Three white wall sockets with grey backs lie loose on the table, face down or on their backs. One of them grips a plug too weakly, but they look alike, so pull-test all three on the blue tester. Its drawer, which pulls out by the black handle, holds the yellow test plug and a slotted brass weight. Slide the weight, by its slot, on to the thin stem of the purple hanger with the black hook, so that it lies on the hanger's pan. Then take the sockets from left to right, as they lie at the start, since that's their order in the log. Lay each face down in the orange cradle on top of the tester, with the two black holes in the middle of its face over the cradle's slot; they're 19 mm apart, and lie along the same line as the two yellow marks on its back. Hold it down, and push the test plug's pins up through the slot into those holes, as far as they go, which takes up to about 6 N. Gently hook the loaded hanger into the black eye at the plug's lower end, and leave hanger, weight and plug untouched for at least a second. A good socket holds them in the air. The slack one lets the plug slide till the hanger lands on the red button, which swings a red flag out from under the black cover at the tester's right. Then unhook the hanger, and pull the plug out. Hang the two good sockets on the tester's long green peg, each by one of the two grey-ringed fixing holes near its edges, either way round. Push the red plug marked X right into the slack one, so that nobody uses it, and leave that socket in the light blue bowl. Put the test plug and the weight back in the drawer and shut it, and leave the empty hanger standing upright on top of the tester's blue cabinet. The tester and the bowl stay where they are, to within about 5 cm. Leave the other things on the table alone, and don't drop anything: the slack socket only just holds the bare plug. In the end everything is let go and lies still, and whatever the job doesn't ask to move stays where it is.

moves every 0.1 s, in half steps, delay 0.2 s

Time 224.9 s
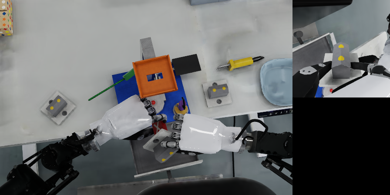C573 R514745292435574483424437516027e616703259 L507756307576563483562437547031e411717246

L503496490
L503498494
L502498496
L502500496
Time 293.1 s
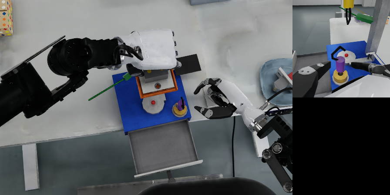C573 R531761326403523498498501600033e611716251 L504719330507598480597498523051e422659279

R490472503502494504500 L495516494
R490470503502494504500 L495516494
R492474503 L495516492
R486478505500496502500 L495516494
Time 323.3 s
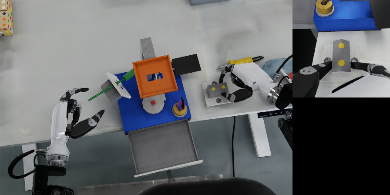C573 R552782341427567486481500598027e605714263 L466759324581490558442500581064e426730211

R497476492
R495472490
R495474490
R495474490
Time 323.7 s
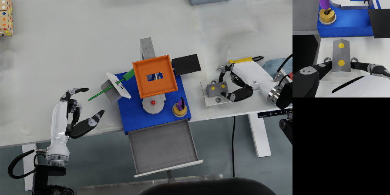C573 R551777339427567486481500598027e608712262 L466759324581490558442500581064e426730211

R495474490
R495472490
R499482494
R500482496
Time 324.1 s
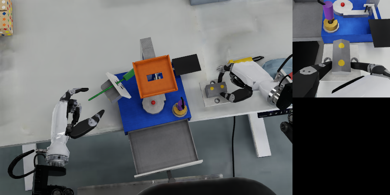C573 R550772337427567486481500598027e612710260 L466759324581490558442500581065e426730211

R498476496500500498490
R496470496
R496470496
R496470496
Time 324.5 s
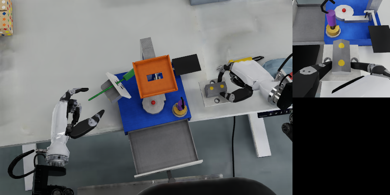C573 R549767336428568485480500598027e614707259 L466759324581490558442500581065e426730211

R496470496
R496470498
R498480498
R498478500
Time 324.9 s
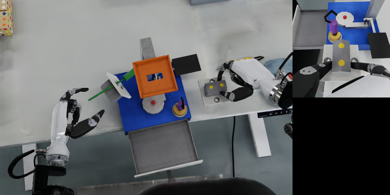C573 R548761335428568485481500598027e616705258 L466759324581490558442500581065e426730211

R498474502
R496468502
R496466502
R496466502
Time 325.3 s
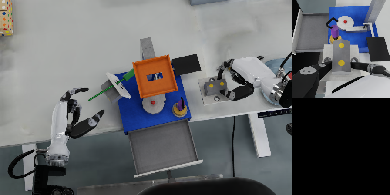C573 R547757335428568485481500598027e617703258 L466759324581490558442500581065e426730211

R496468502
R496468502
R498476502
R498476502500502500490
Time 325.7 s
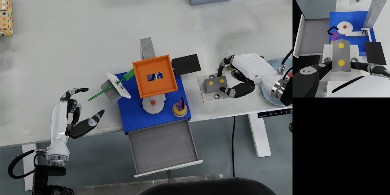C573 R546751334428568485481501598027e618701258 L466759324581490558442500581065e426730211

R496472502
R494466503
R496468504
R496468502
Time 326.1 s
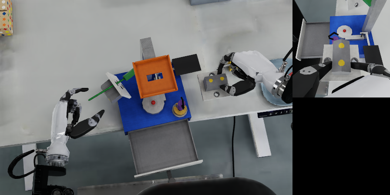C573 R545747335428567486482501598027e619700258 L466759324581490558442500581065e426730211

R496466502
R496466502
R498476504
R496478504
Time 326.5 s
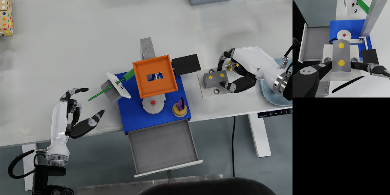C573 R544740335428567486482501598027e620697259 L466759324581490558442500581065e426730211

R494472503
R492466503
R492468503
R492468503500498502490
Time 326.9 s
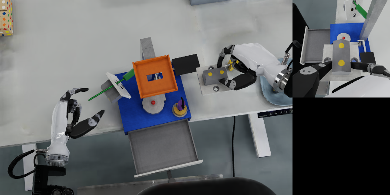C573 R543736335428567486482501598027e620696260 L466759324581490558442500581065e426730211

R492466503
R494466505
R496476504
R492478503
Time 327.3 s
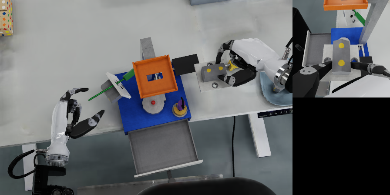C573 R542730335427567485481502598027e620694261 L466759324581490558442500581065e426730211

R488476501
R484470503
R484470503
R482468502
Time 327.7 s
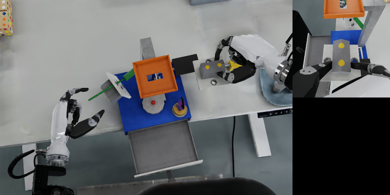C573 R540726335427567485481502598027e619693263 L466759324581490558442500581065e426730211

R482468500
R482468500
R488478501
R484482501
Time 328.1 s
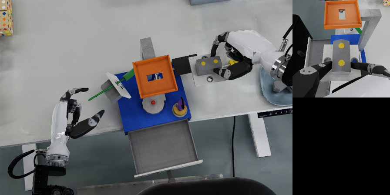C573 R537720336427567485481502598027e618692265 L466759324581490558442500581065e426730211

R478482500
R472478498e492482517
R472478498500496502490e492478517
R478470504
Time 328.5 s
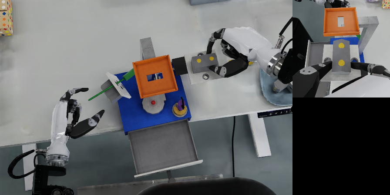C573 R534718335427567485481502598027e617691267 L466759324581490558442500581065e426730211

R478474504
R474480498
R470486495
R468492493e491478515
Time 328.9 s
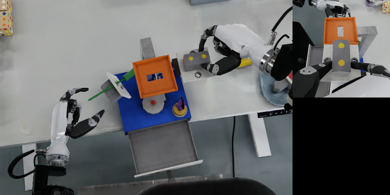C573 R529714335427567484480502598027e615688271 L466759324581490558442500581065e426730211

R466496493502498502490e493474515
R470486499506498501490
R470490497
R468494493
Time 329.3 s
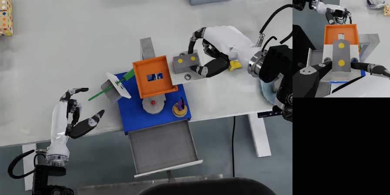C573 R524714334427567484480502598027e613686274 L466759324581490558442500581065e426730211

R470496493e489480515
R476496494e493472511
R482488500504498502490
R482494498
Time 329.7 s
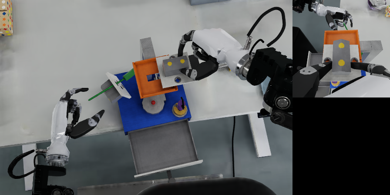C573 R518714333428567483479502598027e610685276 L466759324581490558442500581065e426730211

R480502496
R480502496e493478509
R482502494e493470509
R486488501504498500490
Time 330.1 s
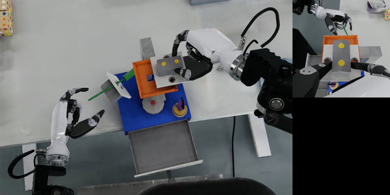C573 R514716332428567482478502598027e609683278 L466759324581490558442500581065e426730211

R488492499
R488498499
R488500499e494478505
R490500499e495470506
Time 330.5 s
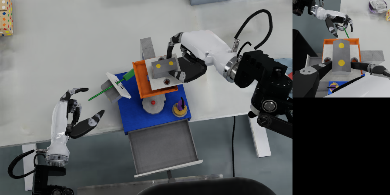C573 R512715331428567483478501597027e607679279 L466759324581490558442500581065e426730211

R490488503
R490492501
R490500497
R490500497e494478505
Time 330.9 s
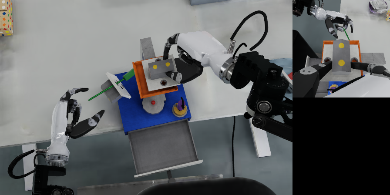C573 R510715331428567483478501597027e606676281 L466759324581490558442500581065e426730211

R488500497e494472505
R488488501506498501490
R488494499
R488498497
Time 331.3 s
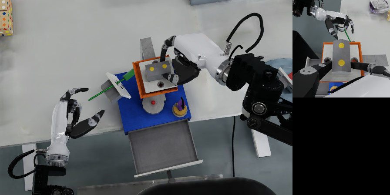C573 R509716331428567483478500597027e605673282 L466759324581490558442500581065e426730211

R494498499e494482503
Re498482502
R498488504
R498494502
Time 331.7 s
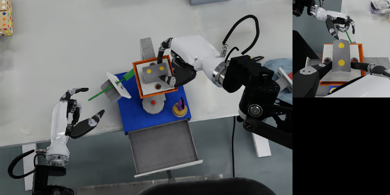C573 R508717330428567483477501597027e604672282 L466759324581490558442500581065e426730211

R498496502
hold
hold
hold
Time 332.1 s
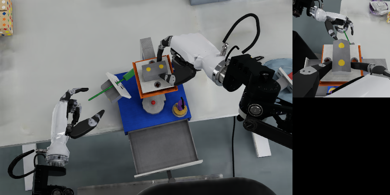C573 R507716330428567483477500597027e604671282 L466759324581490558442500581065e426730211

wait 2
R500502502
R502506502
R502510502498500502490
R502512500
R502512500e496482502
R500510500e496478502
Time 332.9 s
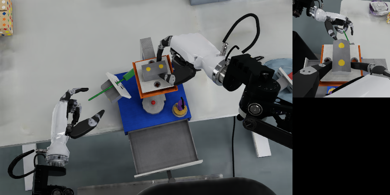C573 R507717331427567483477500597027e604671282 L466759324581490558442500581065e426730211

R500498504
R500504502
R502510500
R500510500
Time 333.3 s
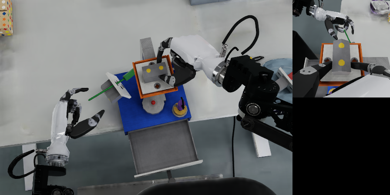C573 R507718331427566482477500597027e603669282 L466759324581490558442500581065e426730211

R500508500e496488502
R500504500e496486502
hold
R502504498
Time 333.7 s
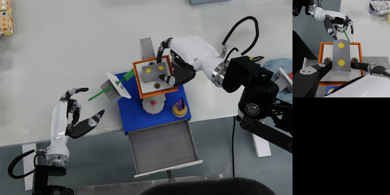C573 R507719331427566483477500597027e603668283 L466759324581490558442500581065e426730211

R502504498
R502504498
R502504498
R502504498
R502504498
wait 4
R500502500500500500523
R500502500500500500523
R500502500500500500513
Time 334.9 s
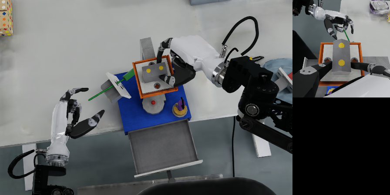C573 R507719331427566483477500597028e603668283 L466759324581490558442500581065e426730211

R496490504
R496492502
R496494502
R510496505
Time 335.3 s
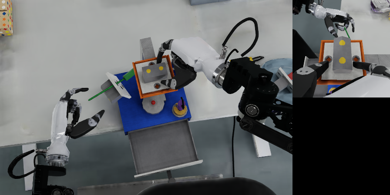C573 R508721330428567482477501597039e603668282 L466759324581490558442500581065e426730211

R521498508
R531502509
R531504509
R532506505
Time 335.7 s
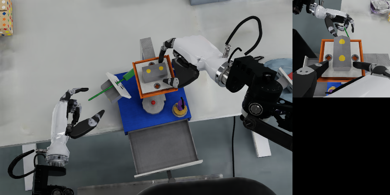C573 R510720331427566482476500597039e604668282 L466759324581490558442500581065e426730211

R532508503500498498500
R534508501
R534508503500500498500
R532508501500500496500
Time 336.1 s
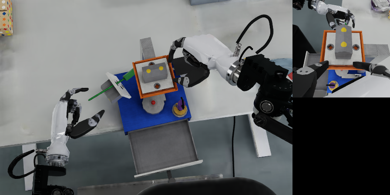C573 R516720332428567481475500597039e608667279 L466759324581490558442500581065e426730211

R528508498
R522504500500498498500
R518510500
R516514497
